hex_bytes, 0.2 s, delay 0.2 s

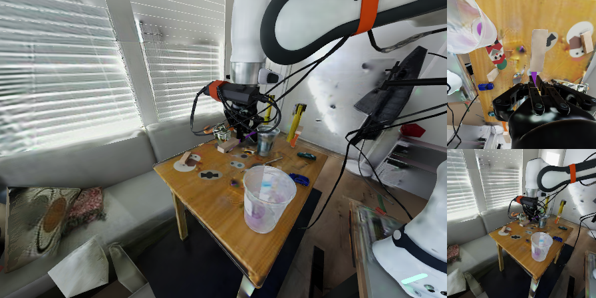R 61 219 419, 0 100 3, -76 -2 65, 13. Camera 371, 1 54 84, 100 -1 0

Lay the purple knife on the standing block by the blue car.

7236D87C78058107CCFF6
